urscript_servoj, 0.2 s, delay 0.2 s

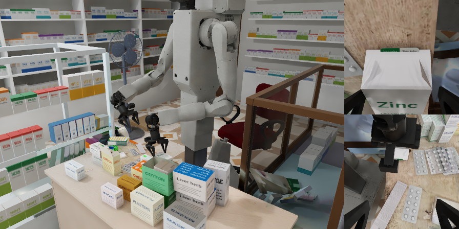R joints -6 -34 27 92 7 1 79, 423 -111 175, -21 73 -64, 96 28 0, 81. L joints -8 2 -27 -89 -110 36 92, 352 91 41, -4 34 -94, -99 -14 -1, 85. Torso joints -144. Base. Head 0 66. Camera 1056 1335 813, -51 -79 -34, -84 54 0
servoj([-0.1024, -0.5953, 0.4796, 1.5983, 0.1202, 0.0259, 1.3756]) # right
rq_move(26) # right
servoj([-0.1431, 0.0422, -0.4625, -1.5599, -1.9232, 0.6344, 1.6133]) # left
rq_move(15) # left
set_torso([-0.144])
set_base([0.000, 0.000, 0.0000])
set_head([0.0006, 1.1549])

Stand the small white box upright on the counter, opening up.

rq_move(23) # right
servoj([-0.1309, 0.0398, -0.4833, -1.5322, -1.9363, 0.6567, 1.6148]) # left
rq_move(11) # left
